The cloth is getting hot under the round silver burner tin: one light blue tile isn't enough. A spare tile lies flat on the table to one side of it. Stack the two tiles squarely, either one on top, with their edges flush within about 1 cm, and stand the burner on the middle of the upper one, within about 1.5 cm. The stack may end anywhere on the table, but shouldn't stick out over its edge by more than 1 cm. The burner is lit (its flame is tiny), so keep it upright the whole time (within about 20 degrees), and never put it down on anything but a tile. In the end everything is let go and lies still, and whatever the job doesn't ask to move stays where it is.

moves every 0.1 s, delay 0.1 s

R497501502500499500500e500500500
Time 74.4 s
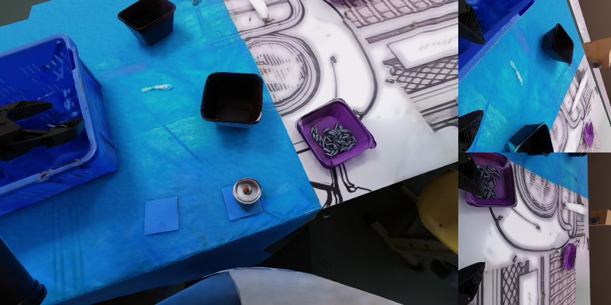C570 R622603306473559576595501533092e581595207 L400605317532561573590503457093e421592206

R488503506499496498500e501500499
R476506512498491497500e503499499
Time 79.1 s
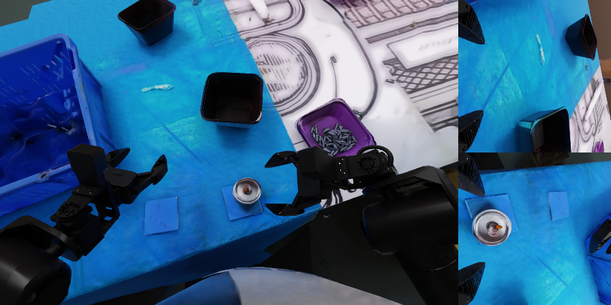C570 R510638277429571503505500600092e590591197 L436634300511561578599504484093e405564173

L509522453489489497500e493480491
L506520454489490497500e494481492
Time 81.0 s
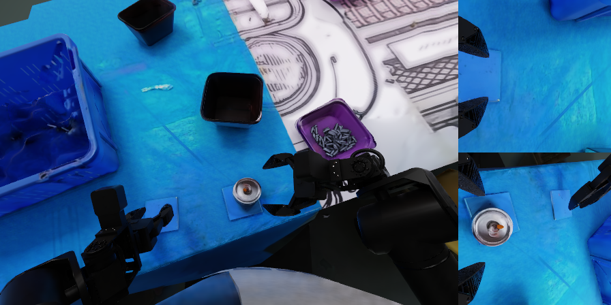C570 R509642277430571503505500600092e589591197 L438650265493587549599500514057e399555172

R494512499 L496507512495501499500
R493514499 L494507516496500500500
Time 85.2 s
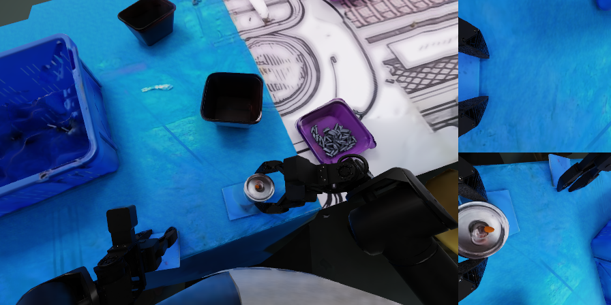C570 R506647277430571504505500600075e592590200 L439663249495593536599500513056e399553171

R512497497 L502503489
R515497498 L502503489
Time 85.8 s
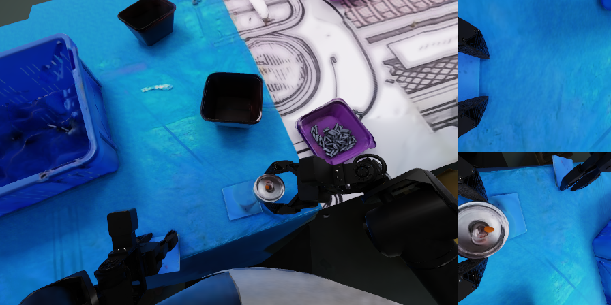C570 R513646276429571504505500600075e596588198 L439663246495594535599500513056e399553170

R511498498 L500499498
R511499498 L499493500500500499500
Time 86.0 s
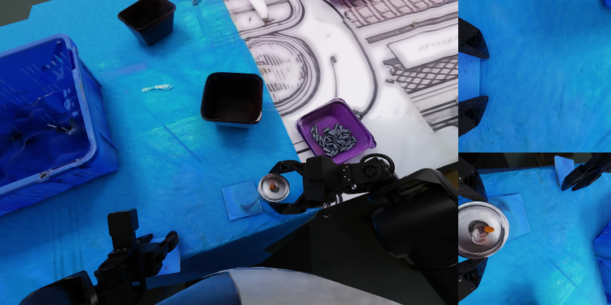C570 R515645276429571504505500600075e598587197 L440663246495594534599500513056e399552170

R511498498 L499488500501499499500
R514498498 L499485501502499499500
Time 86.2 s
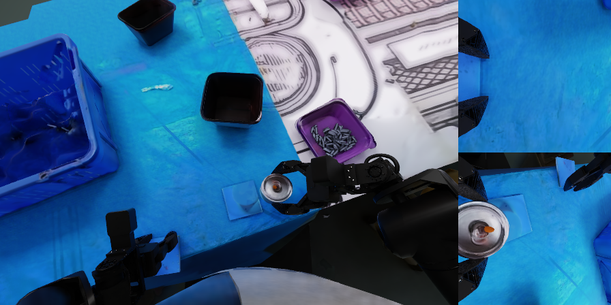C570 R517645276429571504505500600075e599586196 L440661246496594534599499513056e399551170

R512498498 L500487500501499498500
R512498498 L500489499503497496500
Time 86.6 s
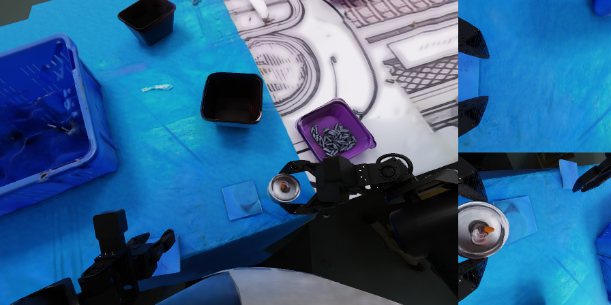C570 R522644276429571504505500600075e601585195 L440656247500592539599494516056e399546167

R511498498 L498495493503495495500
R512499498 L499497491503495495500
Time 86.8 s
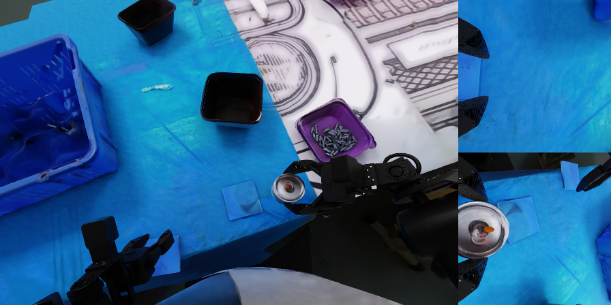C570 R525644276429571504505500600075e603584194 L440654246502590543597488520056e400541164

R513498497 L499496492506495494500
R516499498 L499497486505494494500
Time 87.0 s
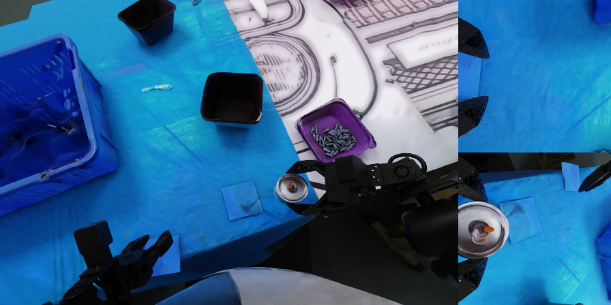C570 R527643276429571504505499600075e604583194 L440653246505588547596483522056e402538162

R511499498 L499499487503495496500
R506500498 L500500486505494493500
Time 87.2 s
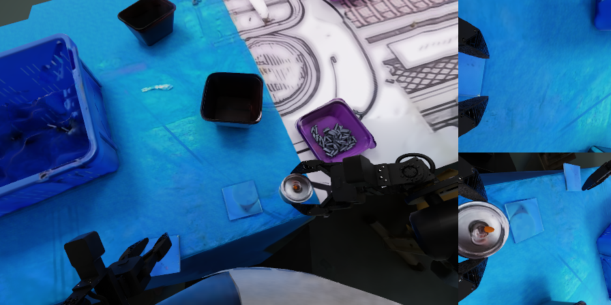C570 R530643276429571504505499600075e605582193 L440652245507586551594478524056e404535159

R501500498 L501500484508492490500
R500500498 L498503482504493494500
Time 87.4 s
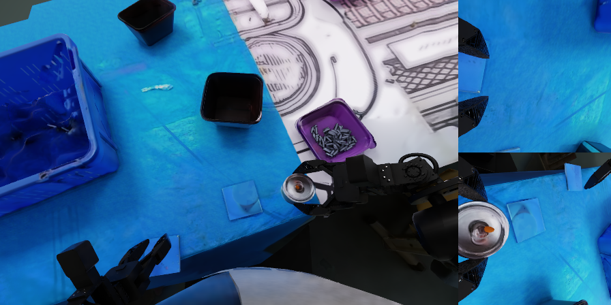C570 R531643276429571504505500600075e605581193 L441651244510582556592470527056e407533156

L499503483504493493486
L501500486508492490486
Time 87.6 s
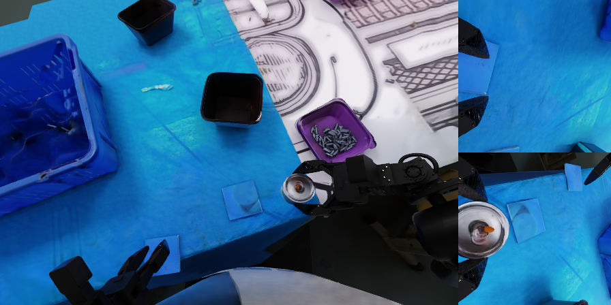C570 R531643275429571504505500600075e605581193 L441651241511579560589465530054e411531154

L499504483505494494489
L500503483505494493500
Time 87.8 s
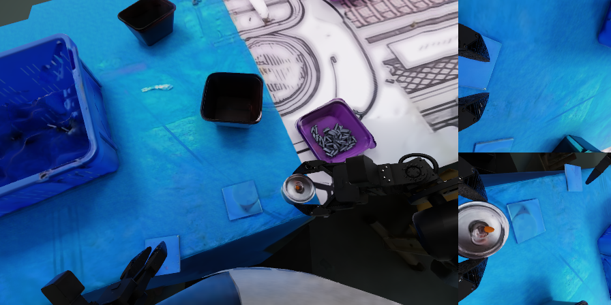C570 R531643275429571504505500600075e605581193 L441650239513575565585457532045e414530152

L502500485508492490500
L500503485505493494500
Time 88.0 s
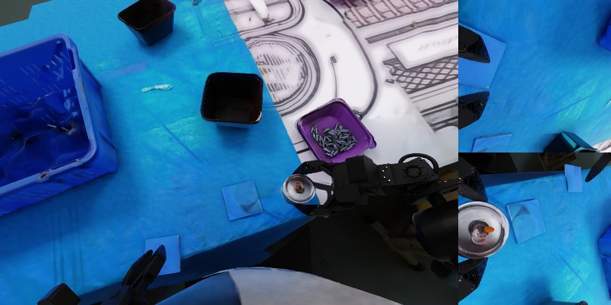C570 R531643275429571504505500600075e605581193 L442650237515570570581450532042e417530150

L500503486505494493500
L501500487509492490500e506508499
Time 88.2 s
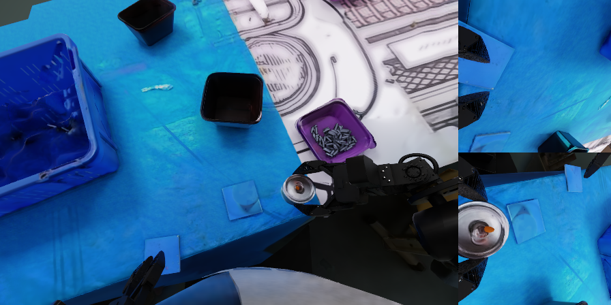C570 R531643275429571504505500600075e605581193 L442650234515566573576445534042e420531149

L500503486505494494500e501507501
L504503486505495493500
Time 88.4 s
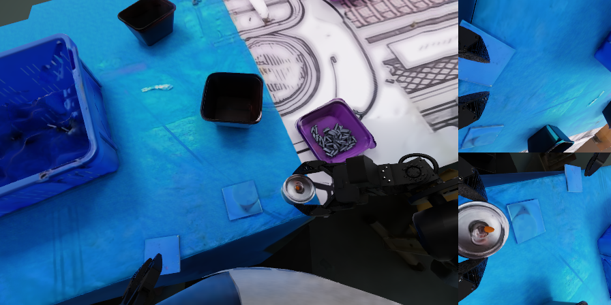C570 R531643275429571503505500600075e605581193 L442650232515561578571438534042e422532149

L503499488509493490500
L501503487505494493500
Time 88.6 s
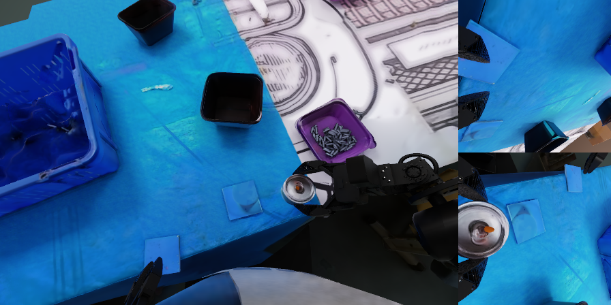C570 R531643275429571503505500600075e605581193 L442649230516555582565432533042e423533149

L501503488505494493500e501512502
L502499488509492491500e501516503
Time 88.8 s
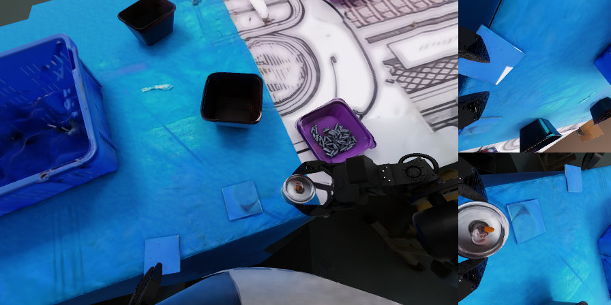C570 R531643275429571503505500600075e605581193 L442649228515551585560427533042e425536148

L505503487506495493500
L505503487505495493500
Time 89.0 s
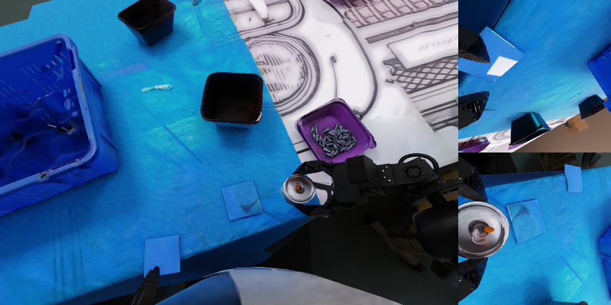C570 R531643275429571503505500600075e605581193 L442649226513545589554422531042e425538149

L502500487508492490500
L502502488506494493500e502514503
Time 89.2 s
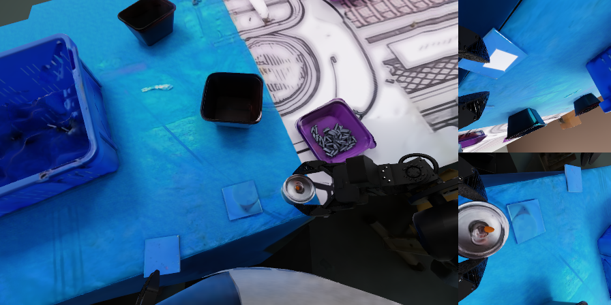C570 R531643275429571503505500600075e605581193 L443648224512539591548417529042e427541149

L502504489506494493500e500517505
L505503488509494490500
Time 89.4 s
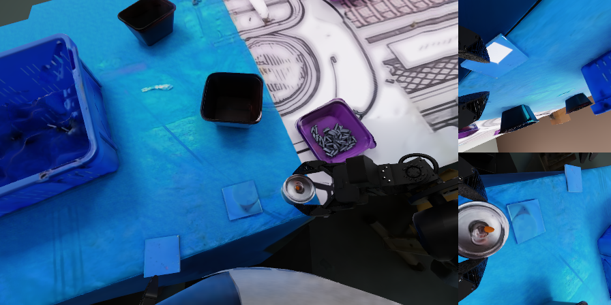C570 R531643275429571503505500600075e605581193 L442648221509534594542413527042e428544149

L505504489505495493500
L503506490505494493500
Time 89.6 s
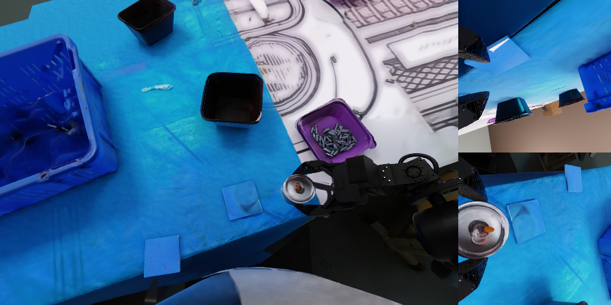C570 R531643275429571503505500600075e605581193 L443649219507528596535409524042e429547150

L502506489508493491500e505523508
L502508491506495493500e500522509
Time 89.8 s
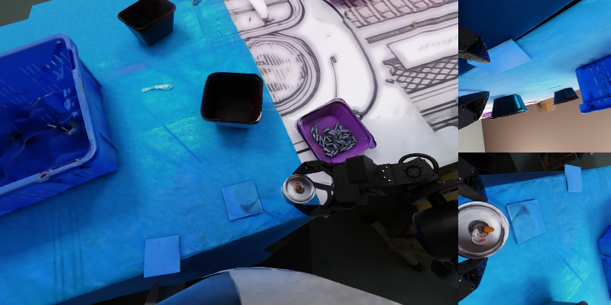C570 R531643275429571503505500600075e605581193 L443649217503522597529406521042e431550151

L504509495506497493500
L502509495506495492500
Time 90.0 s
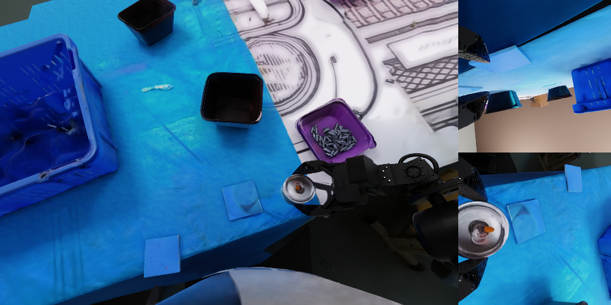C570 R531643275429571503505500600075e605581193 L443650216501518598523404517042e432555152

L502511496506494493500
L502507497504496496500e501517510
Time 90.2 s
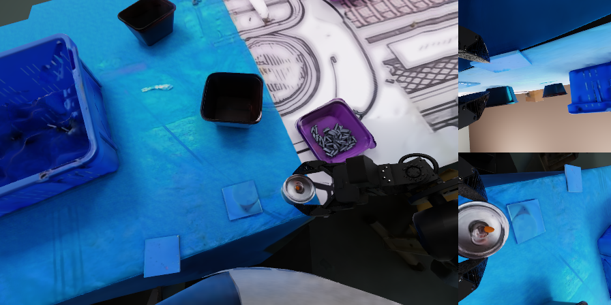C570 R531643275429571503505500600075e605581193 L444652215498513599517402513042e433559154

L501508499503497496500e498517511
L504507499504498495500
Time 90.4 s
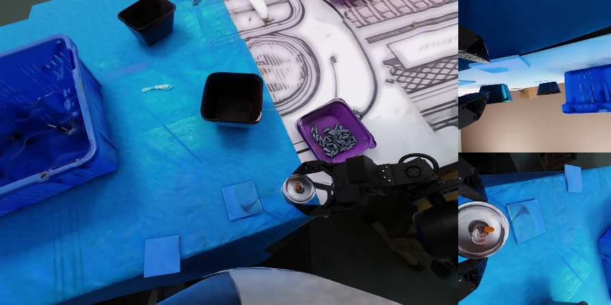C570 R531643275429571503505500600075e605581193 L443653214495510599514402511042e434562156

L502508500505497495500
L502508500504496495500
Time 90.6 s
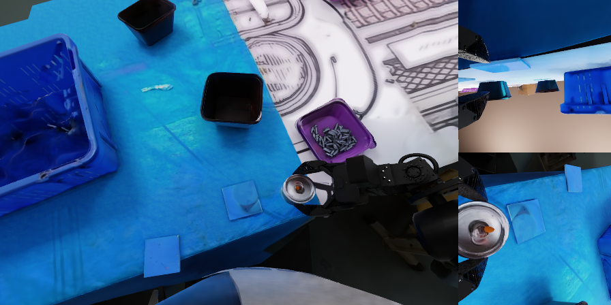C570 R531643275429571503505500600075e605581193 L443654214493507600510401507042e435566158

L501508500503497495500
L501506500502498497500e501512510
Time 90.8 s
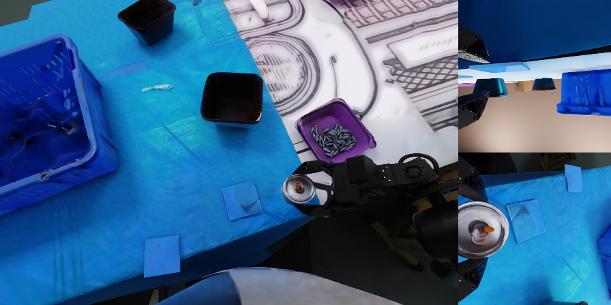C570 R531643275429571503505500600075e605581193 L443655214491504600506400505042e436569160

L501506500
L504505501501500499500
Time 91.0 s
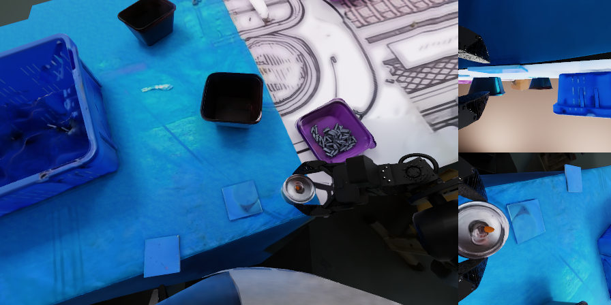C570 R531643275429571503505500600075e605581193 L443657214489503599505400503042e437571162

L502505500
L502505500501499498500
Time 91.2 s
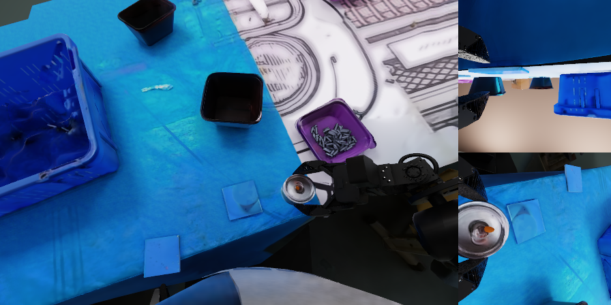C570 R531643275429571503505500600075e605581193 L443657214489502599504400503042e437572163

L501505500
L501505500501499499500
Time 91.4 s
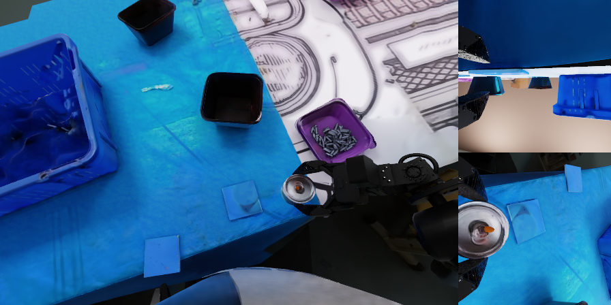C570 R531643275429571503505500600075e605581193 L443658214488502599503400502042e438573164

L501505500
L501505501501499499500
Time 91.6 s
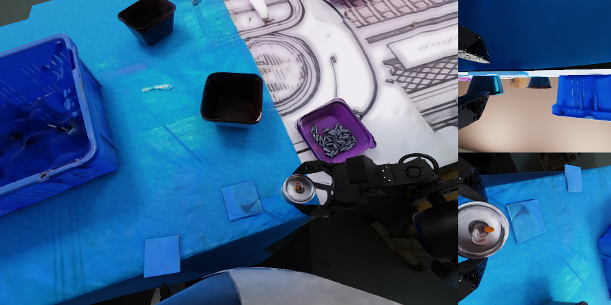C570 R531643275429571503505500600075e605581193 L443659214488501599502400501042e438575165

L501505501e500509509
L501505501501500498500e499508508
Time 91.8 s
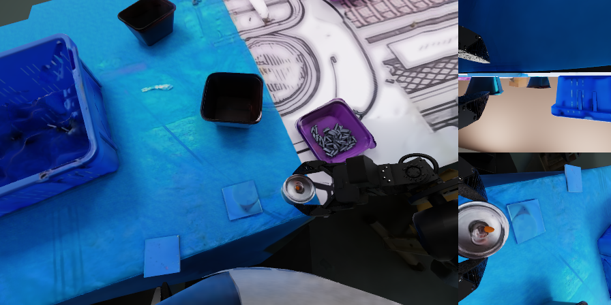C570 R531643275429571503505500600075e605581193 L443660215486500599502400500042e439576166

L504503501
hold
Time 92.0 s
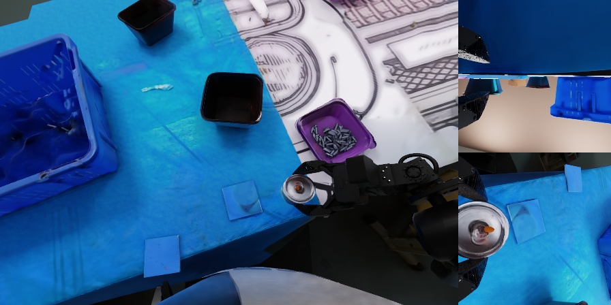C570 R531643275429571503505500600075e605581193 L443661215487500599500400500042e439578168

hold
hold
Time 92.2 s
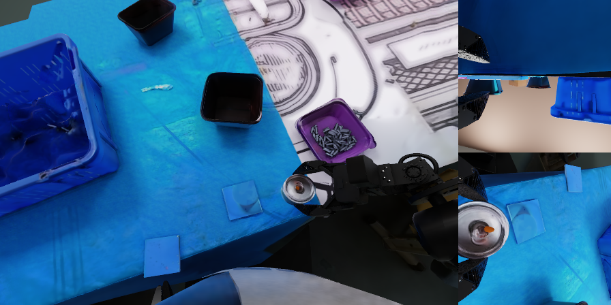C570 R531643275429571503505500600075e605581193 L443661215487500599500400500042e439578168

L504500505500500500486
L507500510500500500486
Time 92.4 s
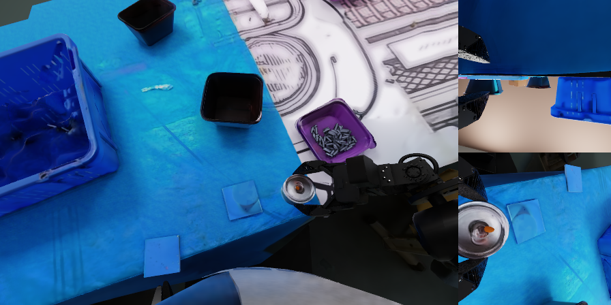C570 R531643275429571503505500600075e605581193 L443661215487500599500400500041e439578168

L508499514500500500489
L507499513
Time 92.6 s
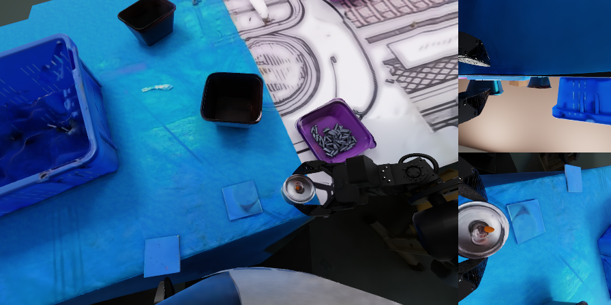C570 R531643275429571503505500600075e605581193 L445661218487500599500400500031e439578168

L505498512
L502499511
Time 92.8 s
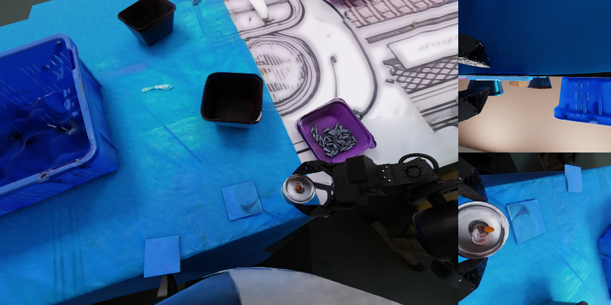C570 R531643275429571503505500600075e605581193 L446661221487500599500400500029e439577167

L500499509
L499499508
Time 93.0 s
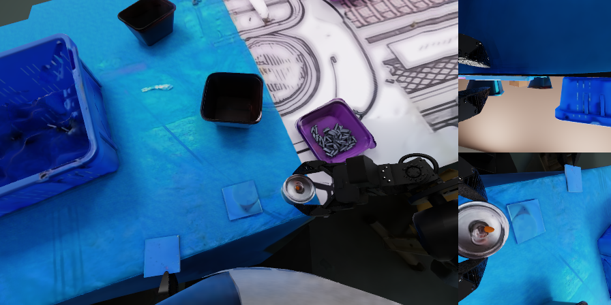C570 R531643275429571503505500600075e605581193 L447661223487500599500400500029e438577167

L499500504
hold
